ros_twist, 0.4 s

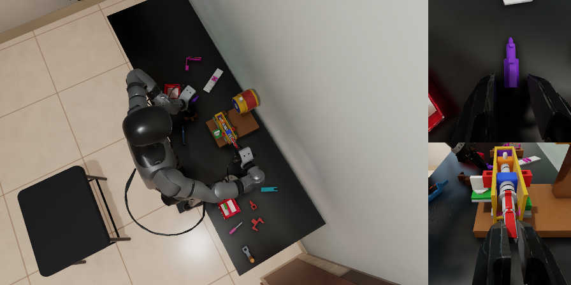R 310 -80 99, -3 95 -31, 100 3 -1, 10. L 236 236 17, 59 26 -77, 41 -91 0, 29. Camera 87 -322 1257, 12 25 -96, 90 -44 0

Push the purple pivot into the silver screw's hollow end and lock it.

right_twist: {linear: {x: 0.000, y: 0.000, z: 0.000}, angular: {x: 0.00, y: 0.00, z: 0.00}}
right_gripper: {position: 0.000}
left_twist: {linear: {x: 0.005, y: 0.003, z: -0.007}, angular: {x: 0.00, y: 0.00, z: 0.00}}
left_gripper: {position: 0.028}
